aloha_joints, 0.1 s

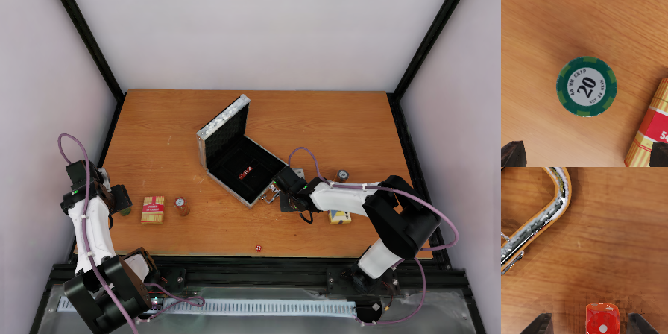R joints 45 92 42 -20 15 36, 254 -122 24, 42 3 -91, 9 -100 1, 33. L joints 32 56 39 -49 1 2, 194 419 117, 36 19 -91, 48 -88 1, 58. Camera -175 4 934, 52 1 -85, 1 -100 -1
[0.557, 0.981, 0.685, -0.850, 0.020, 0.043, 0.66, 0.780, 1.605, 0.725, -0.347, 0.270, 0.628, 0.37]

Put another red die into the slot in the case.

[0.557, 0.981, 0.685, -0.850, 0.020, 0.043, 0.66, 0.769, 1.621, 0.728, -0.344, 0.267, 0.617, 0.38]
